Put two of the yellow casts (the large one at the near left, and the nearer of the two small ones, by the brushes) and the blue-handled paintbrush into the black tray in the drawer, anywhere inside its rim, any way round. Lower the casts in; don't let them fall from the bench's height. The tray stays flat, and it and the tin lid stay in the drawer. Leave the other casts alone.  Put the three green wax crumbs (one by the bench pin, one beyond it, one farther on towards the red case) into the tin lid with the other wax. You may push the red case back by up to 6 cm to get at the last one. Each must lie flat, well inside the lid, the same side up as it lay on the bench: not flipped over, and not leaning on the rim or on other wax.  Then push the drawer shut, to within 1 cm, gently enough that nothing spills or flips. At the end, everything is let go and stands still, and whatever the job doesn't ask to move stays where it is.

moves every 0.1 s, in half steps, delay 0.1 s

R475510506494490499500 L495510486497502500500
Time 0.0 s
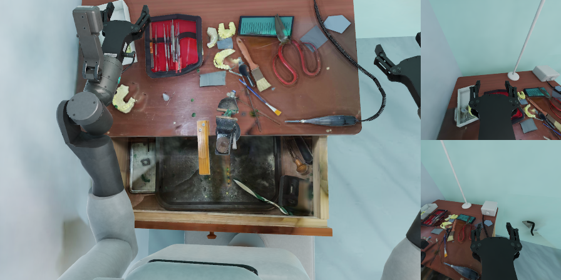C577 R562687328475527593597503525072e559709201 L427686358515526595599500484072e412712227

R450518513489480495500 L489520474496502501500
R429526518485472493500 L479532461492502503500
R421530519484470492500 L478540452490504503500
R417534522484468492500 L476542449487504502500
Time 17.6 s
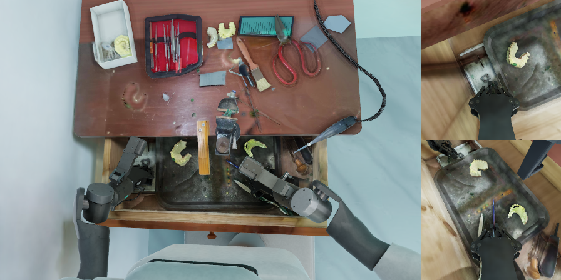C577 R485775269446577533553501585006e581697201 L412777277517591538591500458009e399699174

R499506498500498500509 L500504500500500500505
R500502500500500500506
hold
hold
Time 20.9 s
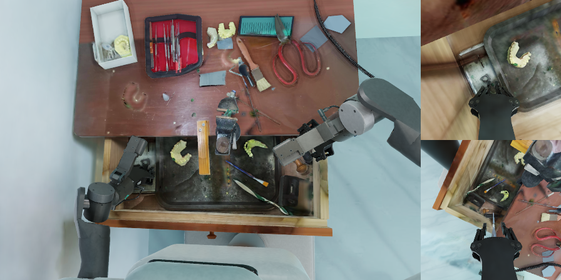C577 R523730283469594490452494588043e601654237 L412778277517591538591500459013e400699175

R593486555497504517500
R582490547496504515500
R547496525497504507500
R519500509e502488499
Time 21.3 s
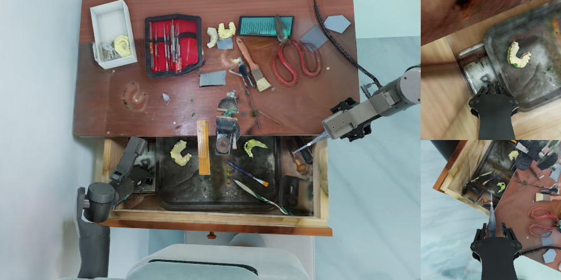C577 R540727292458590488454490588043e603652232 L412778277517591538591500459013e400699175

hold
hold
hold
hold
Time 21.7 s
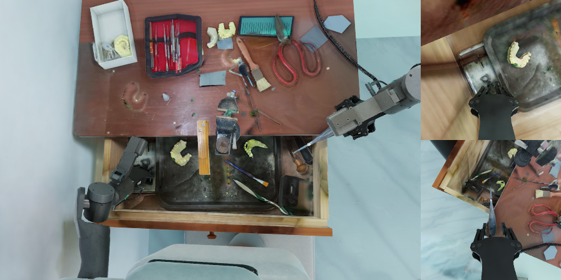C577 R541727293458590488454491589043e603651233 L412778277517591538591500459013e400699175

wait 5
R496526498
R489554495
R491556491
R495538493
R502518499500500500471
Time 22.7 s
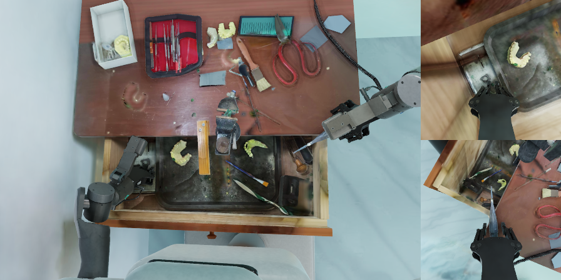C577 R539735292458590488455490589043e602653233 L412778277517591538591500459013e400699175

R500508497500500500471
R500504500500500500481
R502502499500500500490
R502502499500500500490
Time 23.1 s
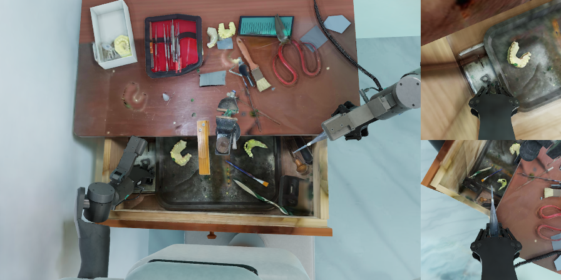C577 R539736292457590488455490589025e602653233 L412778277517591538591500459013e400699175

R502504499499500498490
R500500503499508498490
R499498506500516500490
R499496508500520500490
R499496508500522500490e506486491
R495496511500524500490
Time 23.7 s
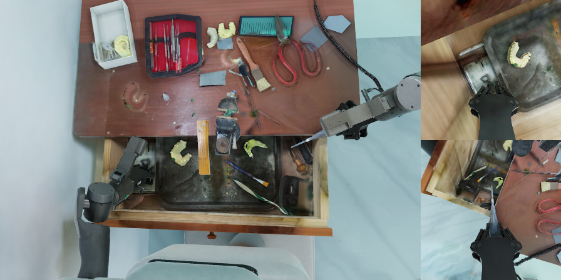C577 R539736294457590493466491593025e603653232 L412778277517591538591500459013e400699175

R496496508500524500490
R494496509501524502490
R495498506500524500490
R494498509500524500490
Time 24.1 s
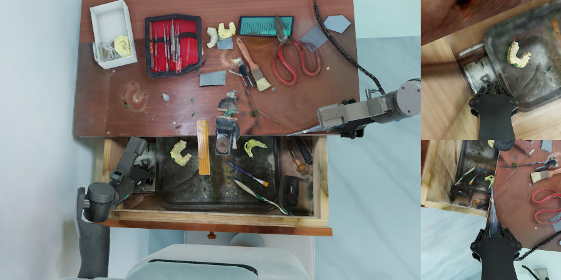C577 R538736296457590501484491598025e604651230 L412778277517591538591500459013e400699175

R494498509501524502490
R496502508501520502490
R496504505500518500490
R498502504500510500514
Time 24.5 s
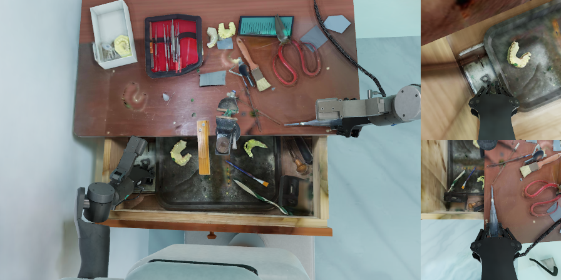C577 R537736298457590509500490600025e605651228 L412778277517591538591500459013e400699175

R499502498500502500514
R499502498500500500510
hold
hold
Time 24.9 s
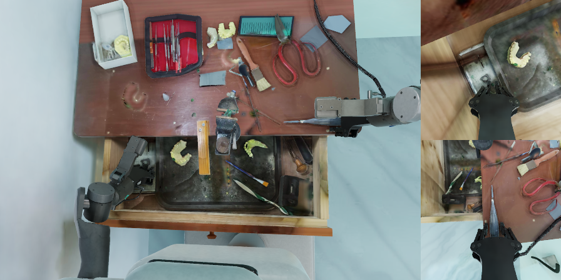C577 R537737298457590510503490599037e605651227 L412778277517591538591500459013e399699175

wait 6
R504464499 L508472501503506498500
R507428500 L517442503509512496500
R498436487501508509500 L528416512515518494500
R490464465500514517500 L539406514516522491500
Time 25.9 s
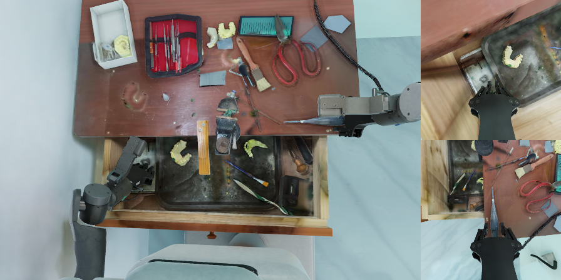C577 R538729297456589510504491600037e606648224 L415770278522589541589500453013e397697173

R488496428497518524500 L544404520517522490506
R481510408497520527500 L545406522519522489506
R480526389494520526500 L545404525521522488500
R478528386497520527500 L541404527520522486500
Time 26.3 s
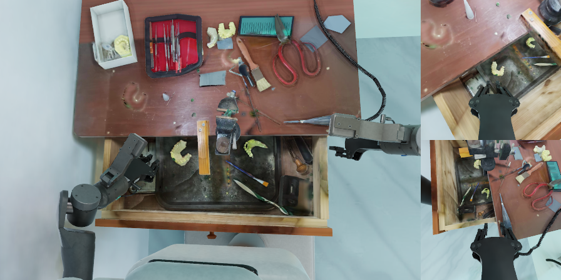C577 R535728283443581517519493598037e607642208 L424751282536581547580499440018e393694172

R480528382497520524463 L543414540520518486500
R477528381498518521463 L546424558520516486500
R477524381497514517476 L553446575515514490500
R479518380496512515500e487444482 L556466586508510494500
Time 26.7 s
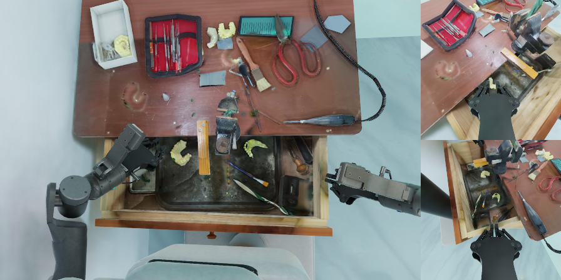C577 R530733261434570526533497594002e606632194 L434735291550570551572499430018e390697179

R480516382496510512500e488446496 L559480590505506497500
R482516381496508508500 L559488593503506498500
R478524386497512507500 L553496582
R476532390496516505500 L548498574
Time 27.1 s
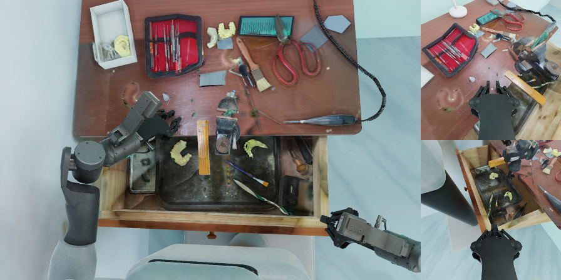C577 R526736238431565531540498592000e604625192 L445732308554568550569499427018e390705199

R472556412496524508500 L529498541
R473574438499530508500 L512496514
R474588460501530509500
R475592476501532509500
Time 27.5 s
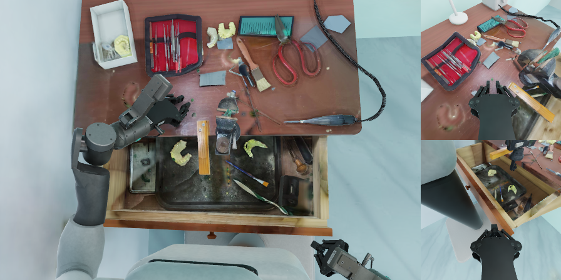C577 R521748225435561546557499582000e607639202 L449732315554567550568500427018e392707208

R477588489501528509500
R478582496502524506500e466624517
R487548499501512502500e480562492
R496516501
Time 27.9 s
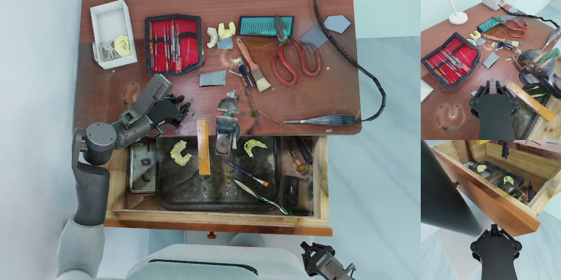C577 R517764224443557559572501569000e603666213 L450732315554567550568500427018e392707208

hold
hold
hold
hold
hold
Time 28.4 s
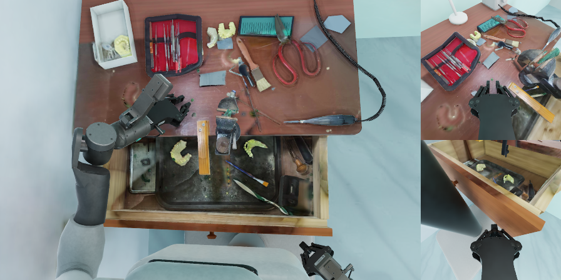C577 R517765224443557559573501569000e603668212 L450732315554567550568500427018e392707209

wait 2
L510512510498500504500
L521524522496500505500
L523524518
L513520511498502501500
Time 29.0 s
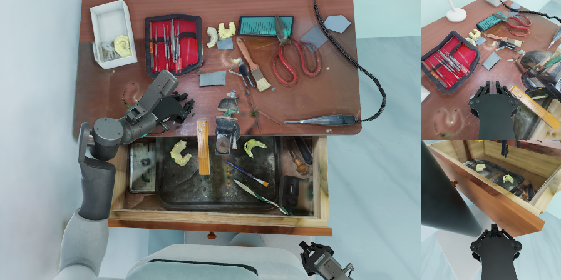C577 R517765224443557559573501569000e603668212 L452735318552569549568500427018e393708212

L506516505
L502512503
L503510500
L500508497
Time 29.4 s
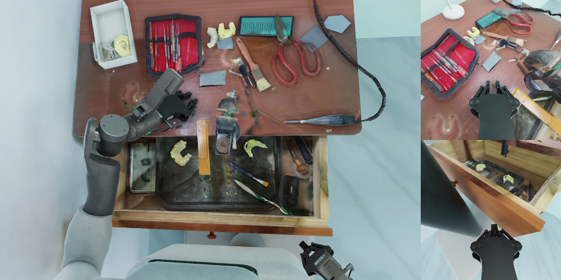C577 R517765224443557559573501569000e603668212 L453738319552570549568500427018e394708213

L500506497500500500490
L499506496498500501490
L498504497498500501494
hold
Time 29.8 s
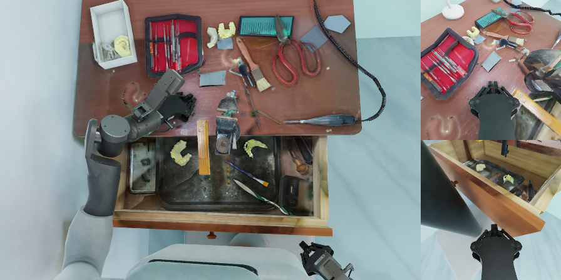C577 R517765224443557559573501569000e603668212 L453739319552570549568500427007e394708213

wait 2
L499492498
L499480498
L494464495503500498500
L489454488505500497500
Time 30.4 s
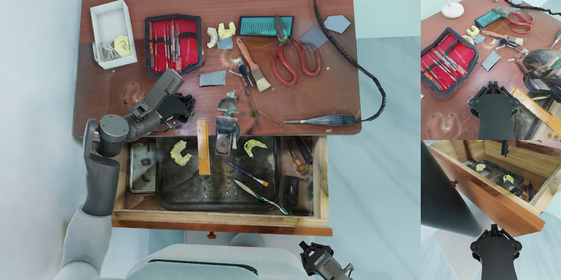C577 R517765224443557559573501569000e603668212 L453737318552570548568499427007e393708213

L491472491
L499488498
L500496500
L500496500
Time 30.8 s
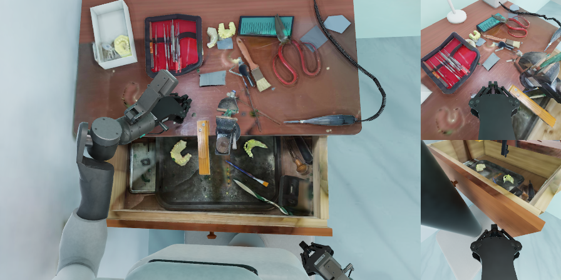C577 R517765224443557559573501569000e603668212 L451733317553569549568500427007e392707211

L500496500
L503496500
L503496500
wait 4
L482498471503498498500
L461496442504496495500
L442504414502490496500
L433508403503488498500
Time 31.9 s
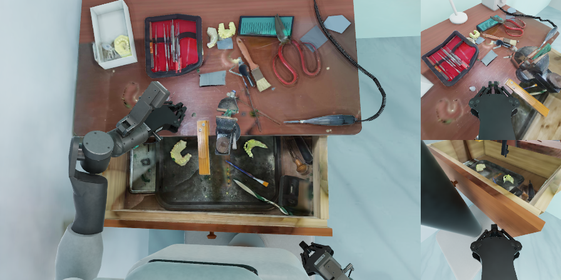C577 R517765224443557559573501569000e603668212 L447731309554566552570500428007e392705200

L433524398500484497500
L432538401499478498500
L438564424493472505500
L445586443489468508500
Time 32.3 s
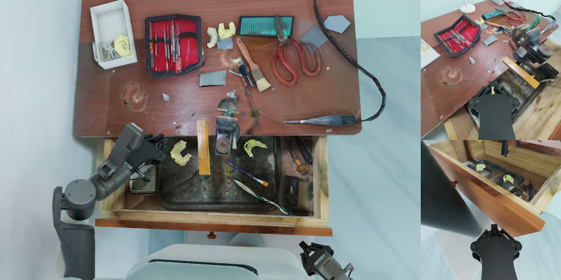C577 R517765224443557559573501569000e603668212 L434736292547564560578501438007e397697173

L452594473489466508500
L454600491484466509500
L451596503484468509500
L443592509485468510500
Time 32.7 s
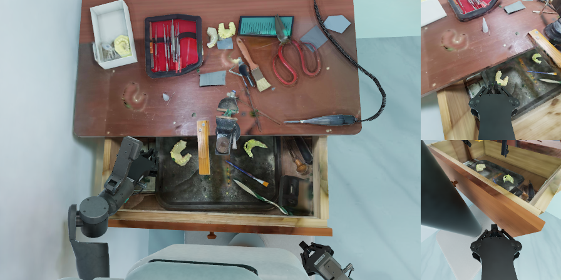C577 R517765224443557559573501569000e603668212 L422754287527572564591503458007e407695166

L438592510485468510500
L439590511486468508500
L457568508489478505500e502522530
L475546506492488503500e488512521
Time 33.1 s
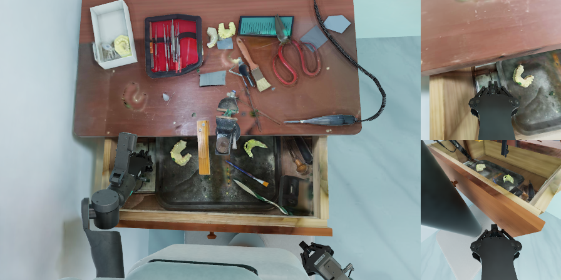C577 R517765224443557559573501569000e603668212 L410772289508579560598506479007e414701171

L490528503495494503500
L496520501
L500512500499498498506
L500506500500500500506e490500503
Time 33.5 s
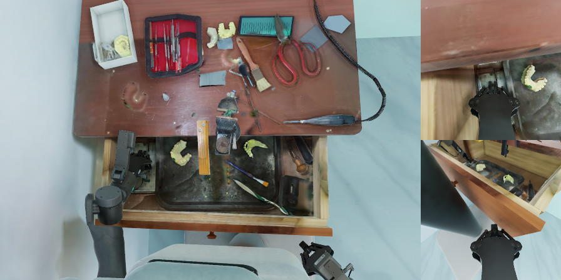C577 R517765224443557559573501569000e603668212 L407777290504581558598507484008e413702174

Le488498501
L500504497
L500504497
L500504497
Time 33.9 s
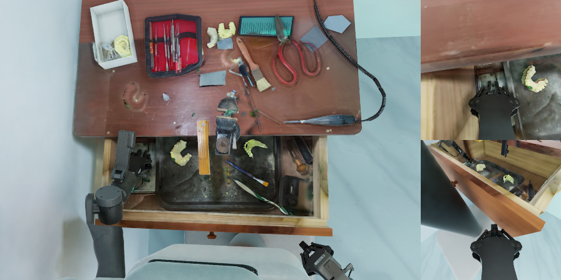C577 R517765224443557559573501569000e603668212 L407777290504581559598507484012e412702174

hold
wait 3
L514470495502506496500
L527442490505512494500
L546420489510518493500
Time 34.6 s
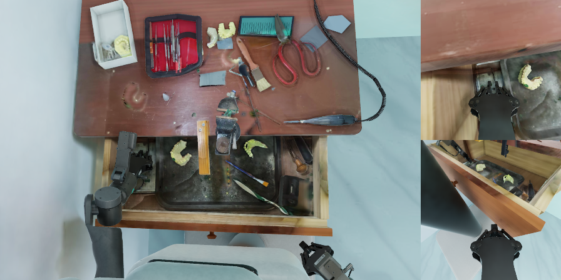C577 R517765224443557559573501569000e603668212 L409774289507580559598505481012e411701172

L564416487511524492500
L568414486515528490488
L564412487515530490488
L544412493513532491500e448468485
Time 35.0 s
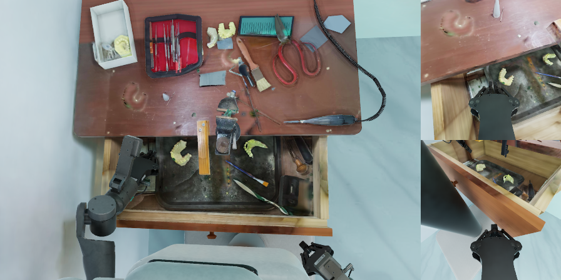C577 R517765224443557559573501569000e603668212 L422757287524574563593501464003e406695166

L530408504516532491500
L521410527514528495500
L524410547509526496500
L531422578508520497500
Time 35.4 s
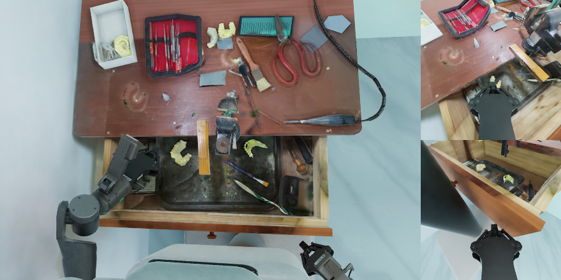C577 R517765224443557559573501569000e603668212 L430740288543567561583498444000e396692169

L535438595506512501500
L544456604501508502500
L546466607
L543482612500502503500
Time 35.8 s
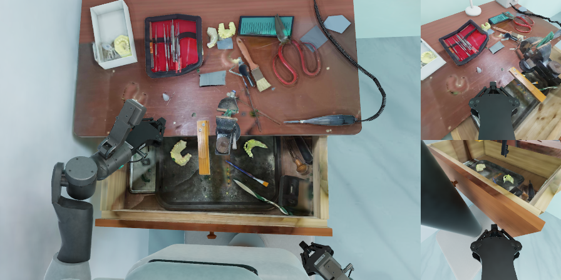C577 R517765224443557559573501569000e603668212 L437730306547566558578499438000e389701191

L535496612496502505500
L520524604495502506500
L507546593495502506500
L501546560
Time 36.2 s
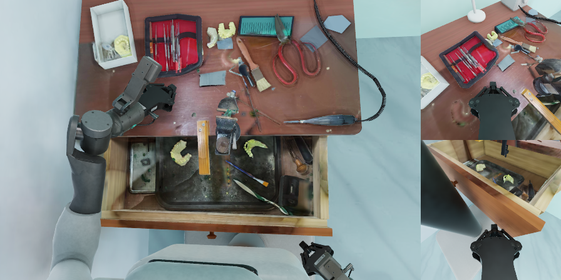C577 R517765224443557559573501569000e603668212 L442733327545570555578500437000e390706216

L500532534
L499516513
L501504504
hold
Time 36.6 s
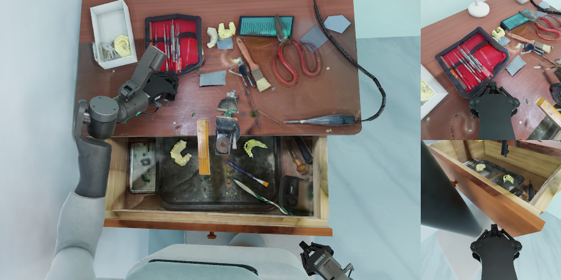C577 R517765224443557559573501569000e603668212 L442739333545571554577500437000e391706222

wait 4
L500500514
L501500529
L501498536
L501498536
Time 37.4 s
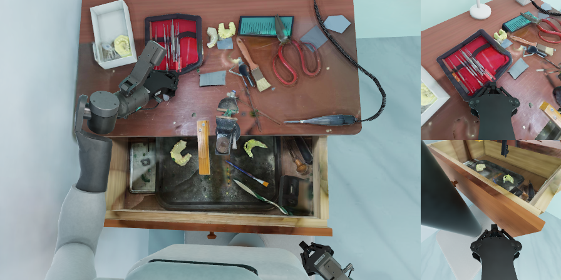C577 R517765224443557559573501569000e603668212 L442739337545571555577500437000e392706225

L501500536
L501500536
L501500522
L499500506
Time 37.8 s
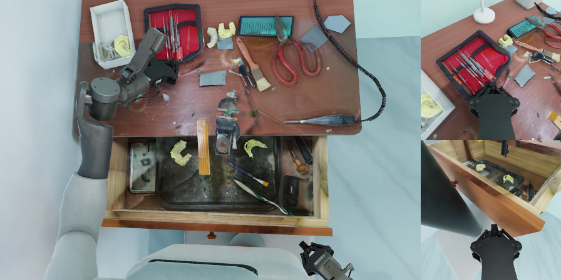C577 R517765224443557559573501569000e603668212 L443739344545571555577500437000e393705231

hold
hold
L501498494500492500519
L502494489502482499519
L507490483505474497515
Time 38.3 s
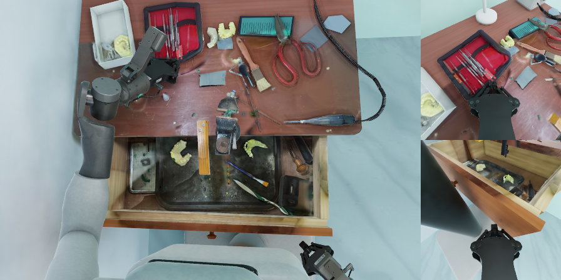C577 R517765224443557559573501569000e603668212 L443738344542571557580500440010e396706230

L508490480504470495500
L517488478505470494500
L521486481507470495500
L545492480504474495500
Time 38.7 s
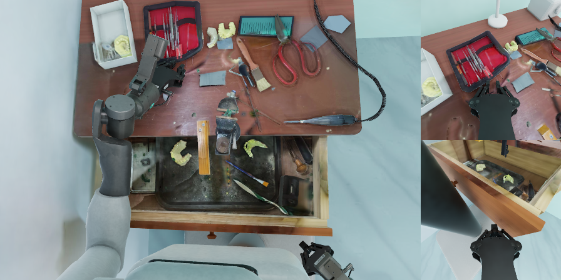C577 R517765224443557559573501569000e603668212 L444736341530567568591501459019e408712222

L563496485504478495500
L562506490502490496500
L548512498
L520518501e493500505
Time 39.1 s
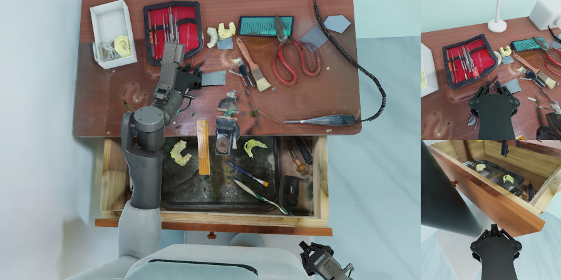C577 R517765224443557559573501569000e603668212 L454736339522565573595500470019e423714216

L510516500e481500504
L497512500
L499508498
L499506498499500498489
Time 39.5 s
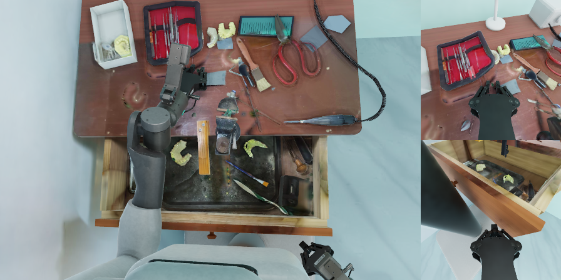C577 R517765224443557559573501569000e603668212 L456738340523565573595500470019e422714216

L499506498497500500489
L496506498498500501493
L499504498
hold
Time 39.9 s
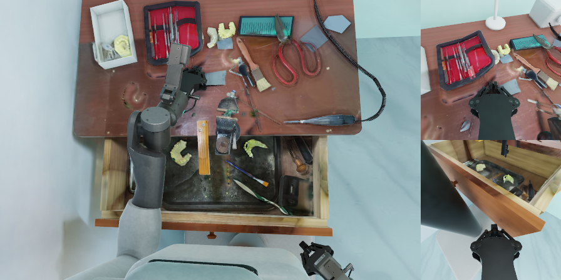C577 R517765224443557559573501569000e603668212 L456739340523565573595500470006e422714216

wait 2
L499492498
L499480498
L494464492502512499500e446496511
L491452487506524498500e412492514
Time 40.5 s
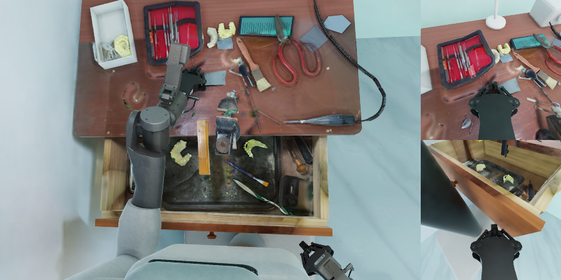C577 R517765224443557559573501569000e603668212 L456737338524566571595499468006e420714217

L482468496507516503500
L493486500
L501492502
L501494502
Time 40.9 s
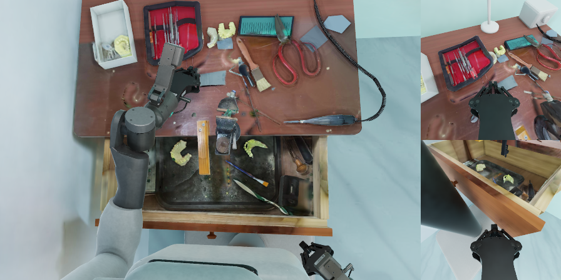C577 R517765224443557559573501569000e603668212 L455733337530564570592500460006e410713218

L501494502
L501494502
L501496502
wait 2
L488494469503504498500
L477492436505508497500
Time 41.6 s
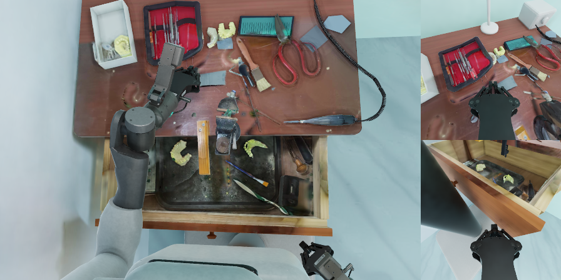C577 R517765224443557559573501569000e603668212 L455732336532563571591500459006e409712215

L459500407506508498500
L455500395508510497500
L449508389506508498500
L446510389505508497500
